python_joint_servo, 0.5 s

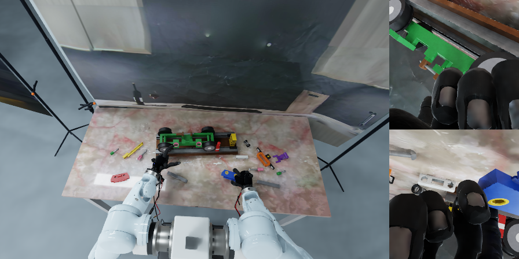R joints -114 -45 70 -104 -62 20 -14, 372 -241 48, 32 43 -84, -94 26 -23, 46, tips -42 -111 201, -13 -168 194, -7 -127 124, 12 -123 117, 18 -112 91. L joints 106 -64 -76 -102 37 -2 8, 432 122 136, 35 -90 -27, 93 37 0, 90, tips -60 91 212, -34 203 211, 4 121 123, 13 120 110, 28 119 94. Camera -91 -23 1274, 54 3 -84, 5 -100 0
right.servo_j([-1.989, -0.792, 1.225, -1.808, -1.088, 0.343, -0.249])
right.gripper.move(0.046)
right.move_thumb(-0.042, -0.111, 0.201)
right.move_index(-0.013, -0.168, 0.194)
right.move_middle(-0.007, -0.127, 0.124)
right.move_ring(0.012, -0.123, 0.117)
right.move_little(0.018, -0.112, 0.091)
left.servo_j([1.843, -1.124, -1.329, -1.779, 0.642, -0.036, 0.142])
left.gripper.move(0.090)
left.move_thumb(-0.060, 0.091, 0.212)
left.move_index(-0.034, 0.203, 0.211)
left.move_middle(0.004, 0.121, 0.123)
left.move_ring(0.013, 0.120, 0.110)
left.move_little(0.028, 0.119, 0.094)

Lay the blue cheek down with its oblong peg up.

right.servo_j([-1.977, -0.815, 1.254, -1.807, -0.947, 0.206, -0.310])
right.gripper.move(0.000)
left.servo_j([1.857, -1.096, -1.360, -1.887, 0.605, 0.008, 0.071])
left.gripper.move(0.064)
left.move_thumb(-0.043, 0.102, 0.215)
left.move_index(-0.017, 0.187, 0.212)
